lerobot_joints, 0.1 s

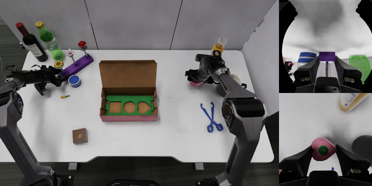R joints 4 126 -93 -6 48 16, 482 -291 47, 25 -4 -97, -17 -99 -1, 65. L joints 24 137 -93 -65 52 -66, 513 382 23, 53 -52 -67, 71 71 1, 46. Camera -7 -13 853, 45 1 -89, 2 -100 0
{"right_j1.pos": 4.2, "right_j2.pos": 126.5, "right_j3.pos": -92.8, "right_j4.pos": -6.3, "right_j5.pos": 47.9, "right_j6.pos": 15.8, "right_grip.pos": 66, "left_j1.pos": 24.2, "left_j2.pos": 136.7, "left_j3.pos": -92.7, "left_j4.pos": -64.8, "left_j5.pos": 51.7, "left_j6.pos": -65.9, "left_grip.pos": 46}

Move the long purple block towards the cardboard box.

{"right_j1.pos": 4.5, "right_j2.pos": 126.0, "right_j3.pos": -92.4, "right_j4.pos": -6.7, "right_j5.pos": 47.4, "right_j6.pos": 16.7, "right_grip.pos": 56, "left_j1.pos": 24.2, "left_j2.pos": 136.5, "left_j3.pos": -92.9, "left_j4.pos": -64.6, "left_j5.pos": 51.9, "left_j6.pos": -66.2, "left_grip.pos": 1}
